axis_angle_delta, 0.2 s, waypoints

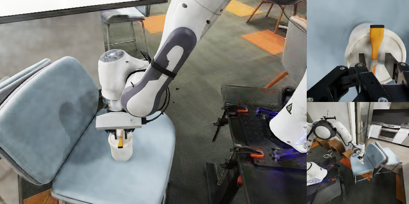R 615 38 115, -1 1 -100, 99 15 -1, 34. Camera 480 529 749, 3 -74 -67, -100 -8 4

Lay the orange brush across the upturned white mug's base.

position: 0.0 0.0 3.0; rotation: -0.25 -0.51 -0.82 0.2; gripper: 7.4
